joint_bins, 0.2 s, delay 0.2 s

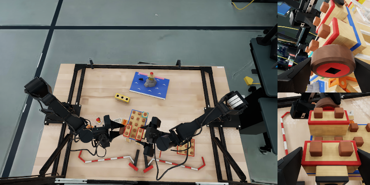R joints 30 104 68 -3 37 25, -142 12 168, 22 84 -50, 97 -25 1, 63. L joints -40 82 27 33 -51 46, -116 114 160, 21 -95 -25, -48 12 -87, 52. Camera -307 13 1034, 42 1 -91, 2 -100 0

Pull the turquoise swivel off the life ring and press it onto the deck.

128 128 128 128 128 128 71 129 131 130 129 129 129 35
